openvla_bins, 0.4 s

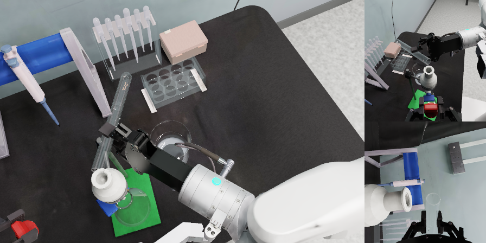R -106 21 453, -85 -45 27, 4 -56 -82, 17. L -199 132 373, 62 -36 70, 69 66 -28, 23. Camera 765, 0 -39 -92

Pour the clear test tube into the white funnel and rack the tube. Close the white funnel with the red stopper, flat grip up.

128 125 113 215 140 123 0 128 128 128 128 128 128 0
